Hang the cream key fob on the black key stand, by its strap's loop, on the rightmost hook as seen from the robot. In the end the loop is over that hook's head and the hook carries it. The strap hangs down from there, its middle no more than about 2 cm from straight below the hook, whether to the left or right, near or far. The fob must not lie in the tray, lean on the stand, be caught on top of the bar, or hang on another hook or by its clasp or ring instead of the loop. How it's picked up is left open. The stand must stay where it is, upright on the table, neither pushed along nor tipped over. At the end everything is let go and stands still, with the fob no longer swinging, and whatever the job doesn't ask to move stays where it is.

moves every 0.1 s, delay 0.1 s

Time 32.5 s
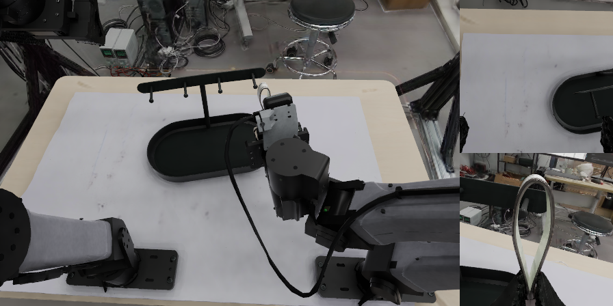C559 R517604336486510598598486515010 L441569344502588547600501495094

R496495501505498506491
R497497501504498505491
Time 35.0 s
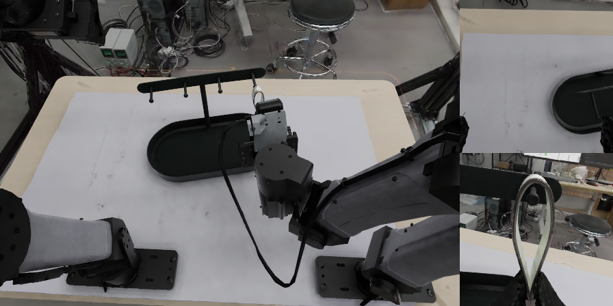C559 R515609339490507599599488511010 L441569344502588547600501495094

R498497508501503504491
R497497506501503504491
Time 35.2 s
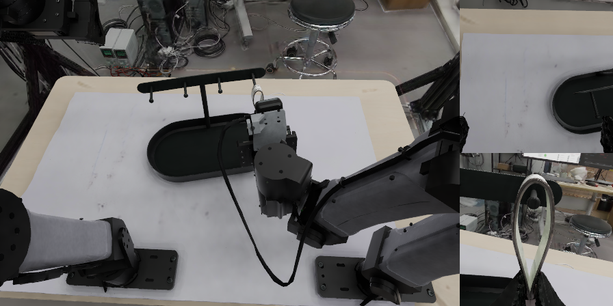C559 R515608340490506599599489510010 L441569344502588547600501495094

R497498505501503503491
R496497504500502503491
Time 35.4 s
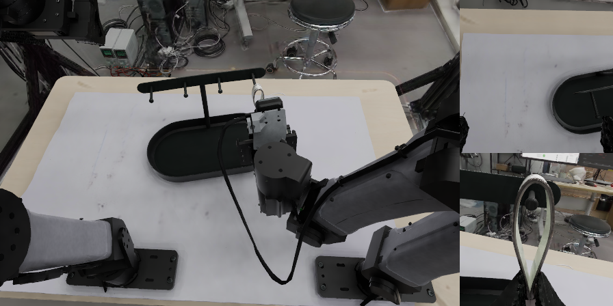C559 R515609340491506599599489510010 L441569344502588547600501495094

R497497503500502503491
R497497503500502503491
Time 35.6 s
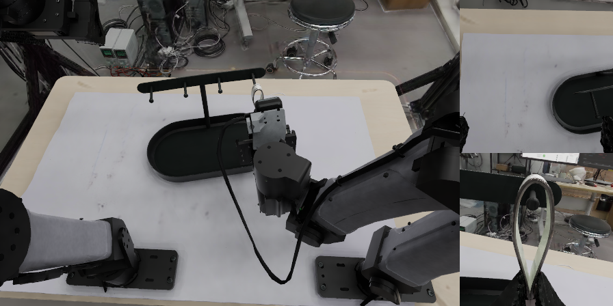C559 R515609340491506599599489510010 L441569344502588547600501495094

R498498503500502503491
R498499502
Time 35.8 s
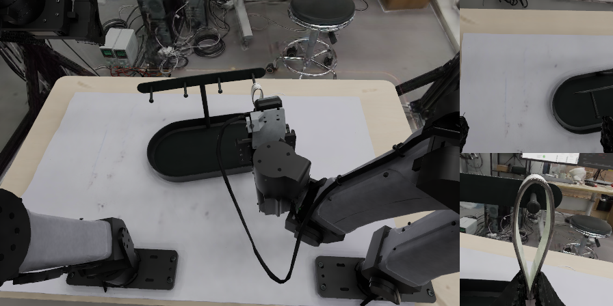C559 R514608340491505599599491510010 L441569344502588547600501495094

hold
R501503501
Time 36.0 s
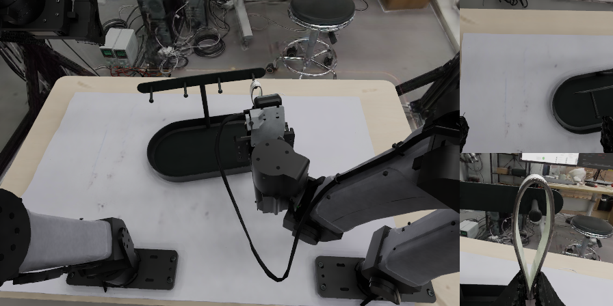C559 R514607341492505600599493509010 L441569344502588547600501495094

R501503500
R501503500
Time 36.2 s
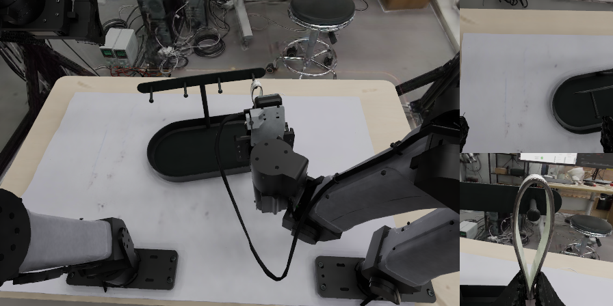C559 R514607341492505600599493508010 L441569344502588547600501495094

R500503500
R500502500
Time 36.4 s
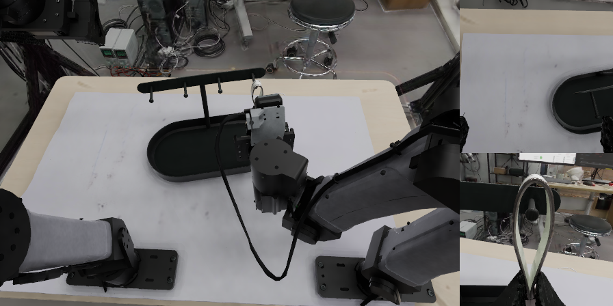C559 R514608341493505600599493508010 L441569344502588547600501495094

hold
hold
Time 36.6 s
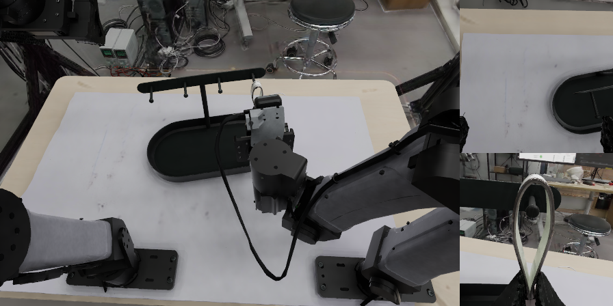C559 R514608341493506600599492508010 L441569344502588547600501495094

hold
hold
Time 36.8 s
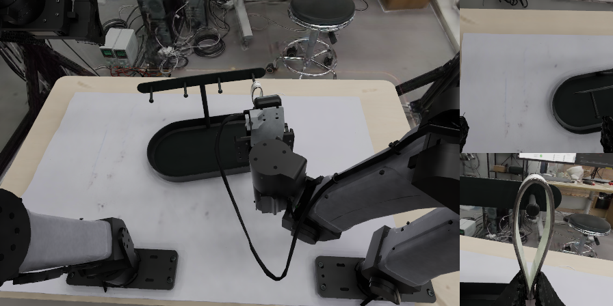C559 R514608341493506600599492508010 L441569344502588547600501495094

hold
R500499501
R500499503
R500499504
R500500505
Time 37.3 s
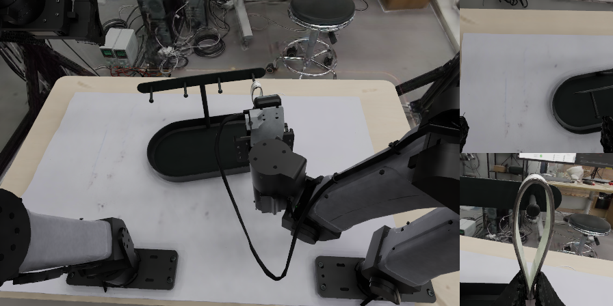C559 R514608341493506600599492507010 L441569344502588547600501495094

R499500505
R498501505
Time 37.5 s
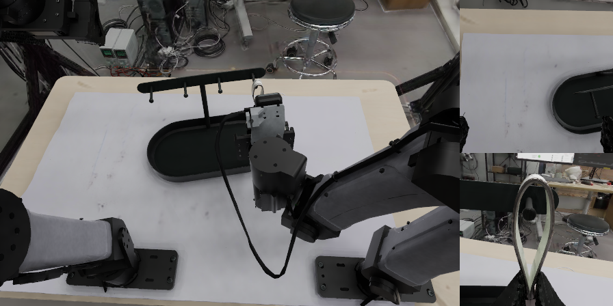C559 R515608342494506600600492506010 L441569344502588547600501495094

R497501506
R496501507
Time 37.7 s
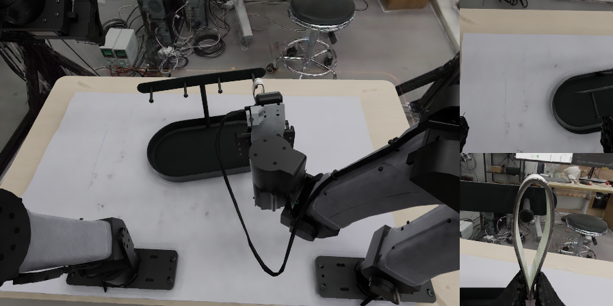C559 R515608343495506600600493506010 L441569344502588547600501495094

R495501509
R495500511
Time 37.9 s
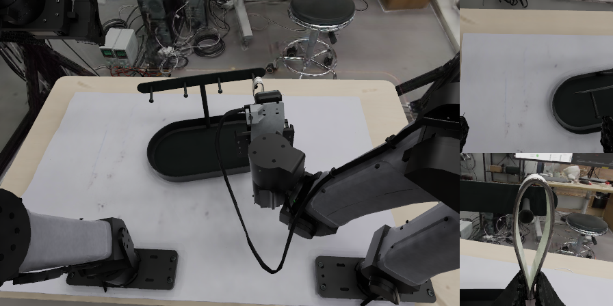C559 R515608344495506600600493505010 L441569344502588547600501495094

R495501513500497499491
R495501513500497499491
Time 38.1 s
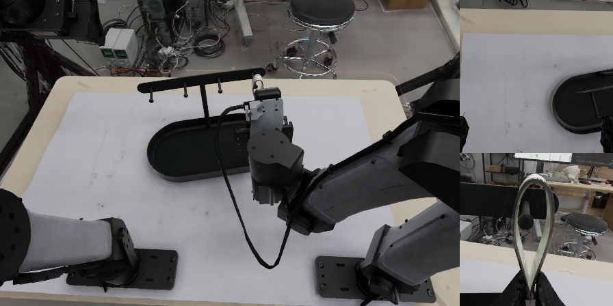C559 R514608346495506600600493505010 L441569344502588547600501495094

R495502511500497499491
R495503508501497499491
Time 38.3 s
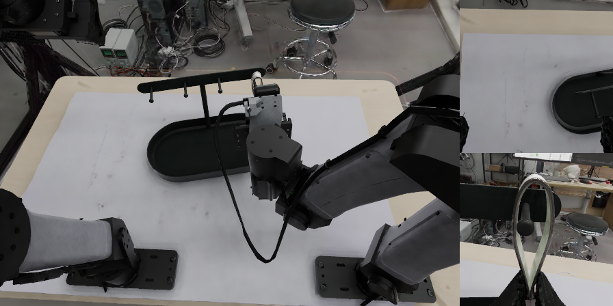C559 R514608348496507600600493505010 L441569344502588547600501495094

R495506505501496499491
R495506503501496500491
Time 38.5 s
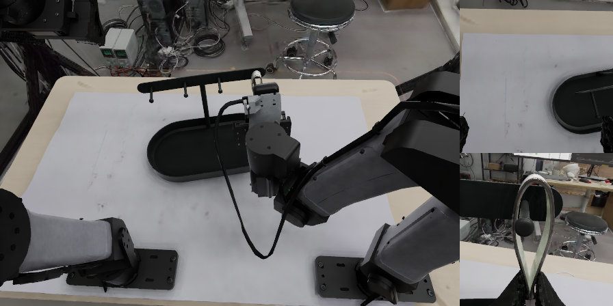C559 R514610349496508600599491505010 L441569344502588547600501495094

R495501502502496501491
R496500501503497502491
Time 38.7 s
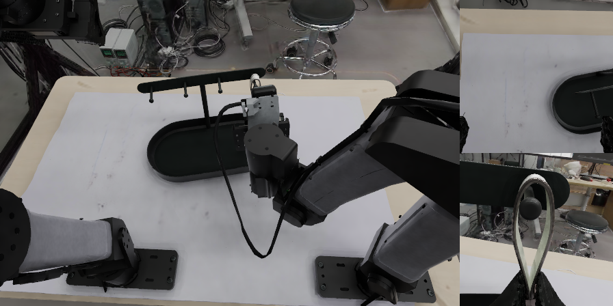C559 R514612349495508600599490506010 L441569344502588547600501495094

R496502500503497502491
R497502500502497502491
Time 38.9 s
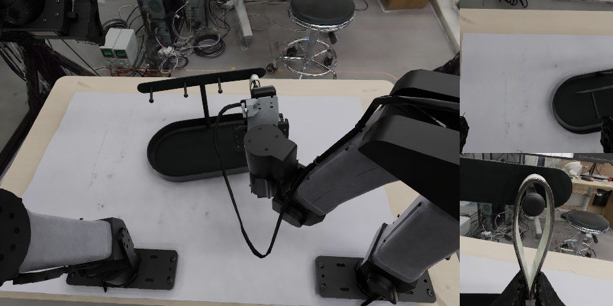C559 R514612349495508600599491506010 L441569344502588547600501495094

R498500499502497501491
hold
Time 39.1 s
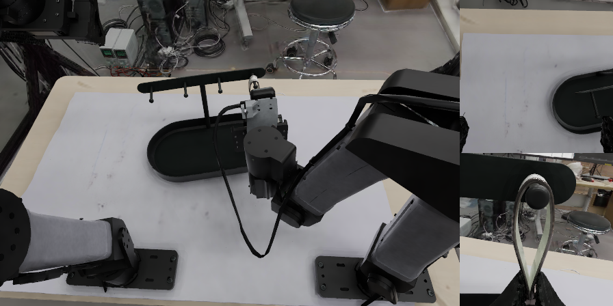C559 R513613349495507600599491506010 L441569344502588547600501495094

hold
hold
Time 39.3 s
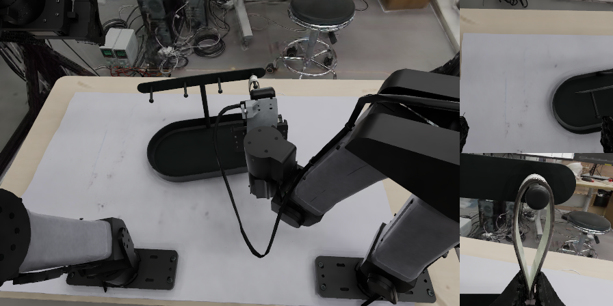C559 R513613349495507600599492506010 L441569344502588547600501495094

hold
hold
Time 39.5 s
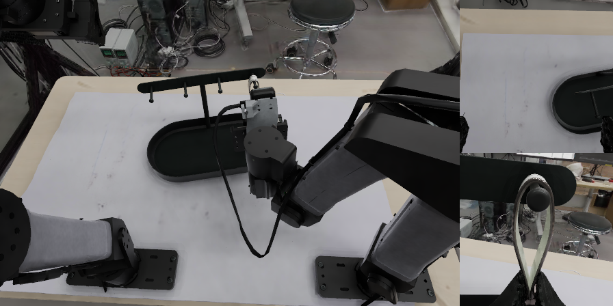C559 R513612349494506600599492507010 L441569344502588547600501495094

hold
R501502499
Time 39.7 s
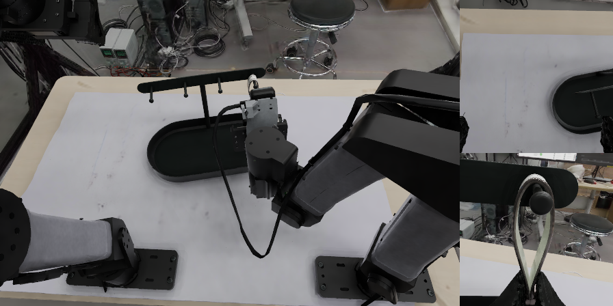C559 R513612349493506600599492508010 L441569344502588547600501495094

hold
hold
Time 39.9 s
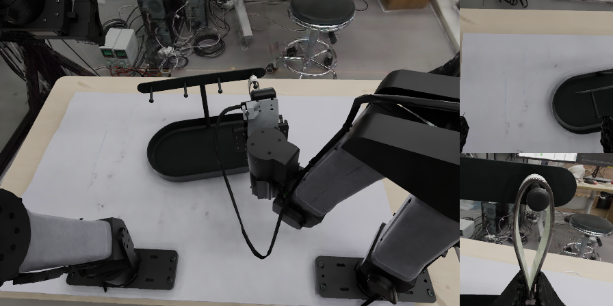C559 R513612349493506600599492508010 L441569344502588547600501495094

hold
hold
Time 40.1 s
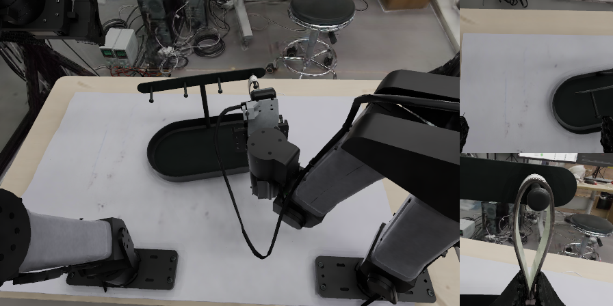C559 R513612349492506600599492508010 L441569344502588547600501495094

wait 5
R500500500500500500531
R500500500500500500531
R500500500500500500524
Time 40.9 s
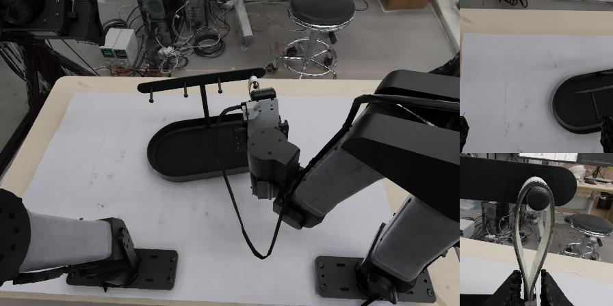C559 R513612349492506600599492508039 L441569344502588547600501495094

hold
hold
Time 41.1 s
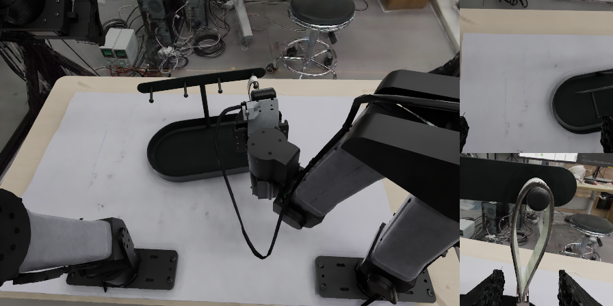C559 R513612349492506600599492508040 L441569344502588547600501495094

hold
R501500494
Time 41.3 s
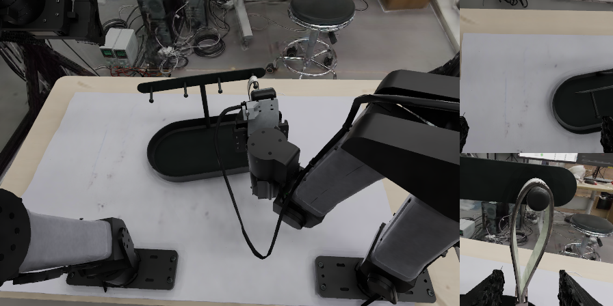C559 R513612349492506600599492508040 L441569344502588547600501495094

R502500488499500500500
R502498482496500500510
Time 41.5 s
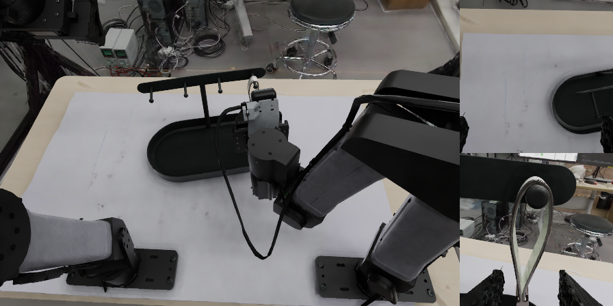C559 R514613348492507599599491508040 L441569344502588547600501495094

R502493480493501501510
R503490479492502501513
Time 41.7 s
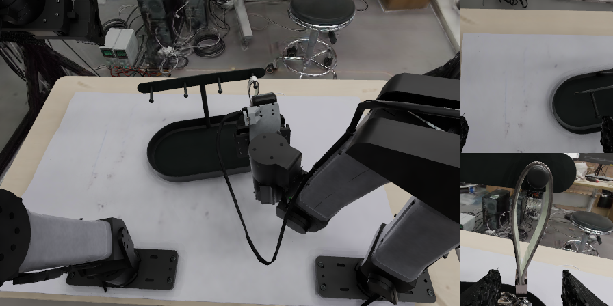C559 R513612345490508599599491510049 L441569344502588547600501495094

R506496480490503499508
R507504482488504496511
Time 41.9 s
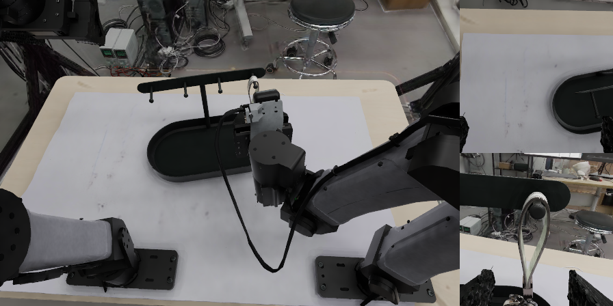C559 R513608342489510599599495511056 L441569344502588547600501495094

R507506483487504495507
R506500484488504496511
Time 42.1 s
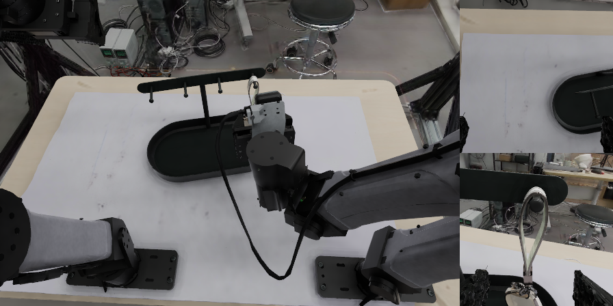C559 R514610340490517598599493512062 L441569344502588547600501495094

R505494484489504497508
R506491484489504497512
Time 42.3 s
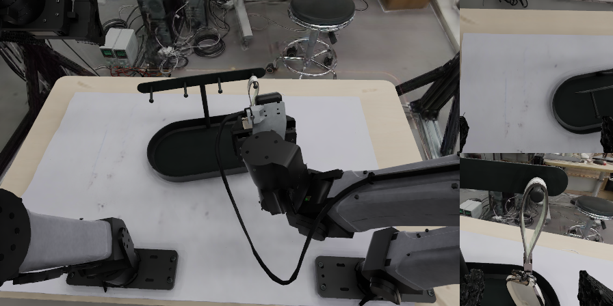C559 R514609338490521597599493512070 L441569344502588547600501495094

R507490484489504496508
R509489484489504496512
